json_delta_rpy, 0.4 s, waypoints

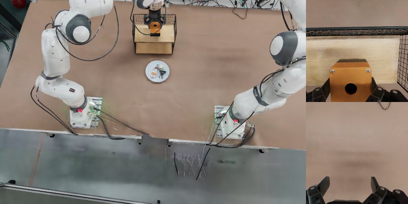R 574 -510 410, -5 -4 -100, 6 -100 4, 83. L 532 50 236, -4 -3 -100, 6 -100 2, 72. Camera -315 13 1209, 30 2 -95, 6 -100 0

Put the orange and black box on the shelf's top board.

{"left": {"position": {"x": 6.9, "y": 9.5, "z": -13.0}, "rotation": {"roll": 1.3, "pitch": -1.9, "yaw": 0.0}, "grip": 0.39}}
